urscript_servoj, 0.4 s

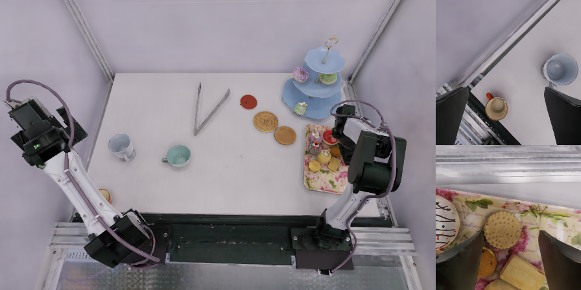R joints -13 102 62 -40 43 72, 301 -466 44, -3 -69 -72, -100 -1 5, 60. L joints 42 61 78 -56 -4 -3, 198 497 302, 53 57 -63, 73 -69 -1, 86. Camera -178 14 941, 50 3 -86, 3 -100 -2
servoj([-0.2233, 1.7842, 1.0765, -0.6914, 0.7482, 1.2521]) # right
rq_move(76) # right
servoj([0.7260, 1.0689, 1.3645, -0.9802, -0.0635, -0.0449]) # left
rq_move(1) # left

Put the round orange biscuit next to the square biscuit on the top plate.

servoj([-0.2167, 1.8415, 1.0195, -0.5474, 0.7665, 1.2726]) # right
rq_move(78) # right
rq_move(0) # left
